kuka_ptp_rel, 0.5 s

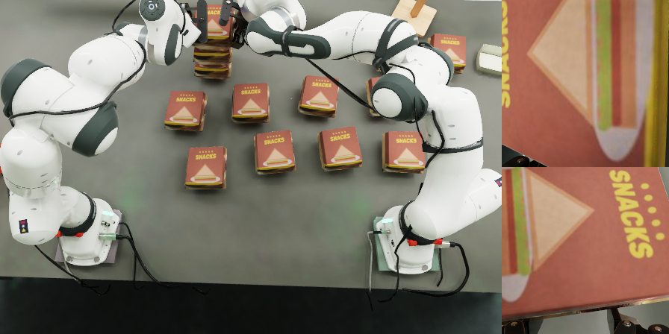R joints 27 45 20 -75 -7 143 -39, 611 61 215, 21 39 -90, 97 -15 17, 64. L joints -78 27 49 -119 -30 166 81, 636 208 216, 51 -12 -85, -86 -2 -52, 24. Camera -222 -20 1242, 33 1 -94, 3 -100 0

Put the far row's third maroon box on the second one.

R: PTP_REL {A1 -3.58, A2 -4.59, A3 1.03, A4 -8.16, A5 0.87, A6 3.16, A7 -1.86}
L: PTP_REL {A1 1.21, A2 -2.82, A3 0.20, A4 -2.52, A5 0.52, A6 1.02, A7 2.40}
L: GRIP(23.5)
